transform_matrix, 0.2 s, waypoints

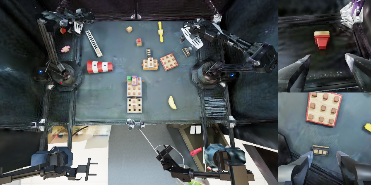R 154 -304 131, 2 5 -100, 81 58 4, 47. L 345 462 49, 6 86 -51, 100 -7 1, 54. Camera -310 -5 1035, 19 -1 -98, -1 -100 1
right matrix: -0.584 0.811 0.019 0.154 0.811 0.583 0.047 -0.304 0.027 0.043 -0.999 0.131; gripper: 0.047
left matrix: 0.026 0.998 0.062 0.345 0.510 -0.067 0.858 0.462 0.860 0.010 -0.510 0.049; gripper: 0.054

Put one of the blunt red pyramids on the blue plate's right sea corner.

right matrix: -0.584 0.812 -0.015 0.154 0.812 0.584 0.007 -0.306 0.014 -0.008 -1.000 0.119; gripper: 0.048
left matrix: 0.025 0.999 0.045 0.342 0.488 -0.051 0.872 0.473 0.873 0.001 -0.488 0.047
